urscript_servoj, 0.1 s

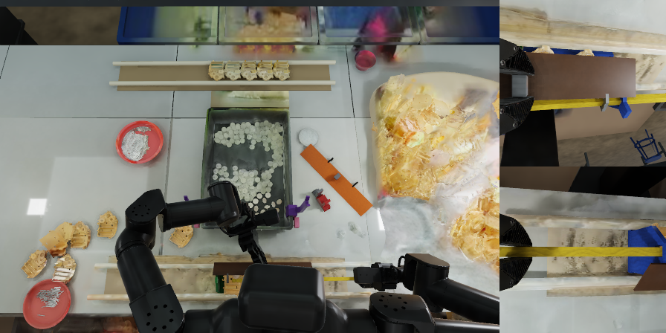R joints -39 -100 97 -134 -6 21 25, 134 -337 87, 0 25 -97, 100 1 0, 12. L joints -66 31 -102 -98 63 53 -43, 177 8 98, -64 -40 -65, -71 0 70, 26. Camera 74 59 1389, 35 0 -94, 0 -100 0
servoj([-0.6868, -1.7427, 1.6927, -2.3404, -0.1014, 0.3582, 0.4376]) # right
rq_move(226) # right
servoj([-1.1440, 0.5352, -1.7745, -1.7053, 1.0956, 0.9182, -0.7578]) # left
rq_move(192) # left

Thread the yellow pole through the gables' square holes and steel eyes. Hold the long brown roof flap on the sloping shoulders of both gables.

servoj([-0.6858, -1.7394, 1.6947, -2.3451, -0.1033, 0.3596, 0.4319]) # right
rq_move(255) # right
rq_move(255) # left
